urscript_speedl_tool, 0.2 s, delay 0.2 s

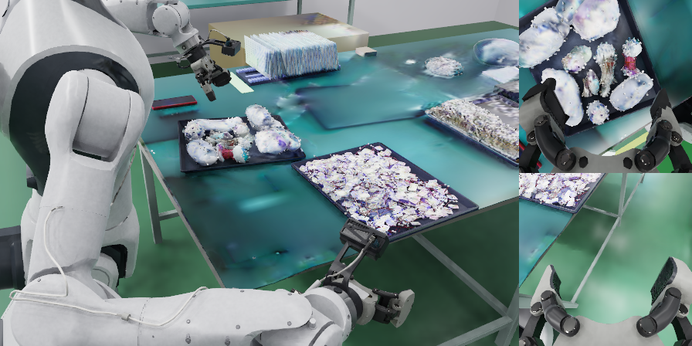R 201 566 562, 62 34 70, 75 0 -66, 121. L -116 494 1264, 52 85 -11, -21 0 -98, 108. Camera 690, 0 52 85, 100 0 0

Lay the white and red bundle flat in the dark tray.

speedl(in_tool([0.000, 0.000, 0.000, 0.00, 0.00, 0.00]), a=5) # right
rq_move(0) # right
speedl(in_tool([-0.006, -0.001, 0.006, 0.00, -0.03, -0.01]), a=5) # left
rq_move(23) # left
